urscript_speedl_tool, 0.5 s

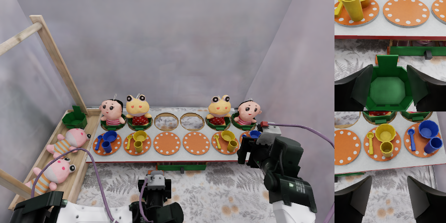R 327 553 336, 7 50 86, 100 0 -8, 64. L -27 678 277, -2 20 98, 100 -3 2, 64. Camera 810, 2 71 70, 100 -3 0

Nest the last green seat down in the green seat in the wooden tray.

speedl(in_tool([0.000, 0.000, 0.000, 0.00, 0.00, 0.00]), a=5) # right
rq_move(71) # right
speedl(in_tool([-0.013, 0.002, 0.042, 0.01, 0.00, 0.00]), a=5) # left
rq_move(70) # left
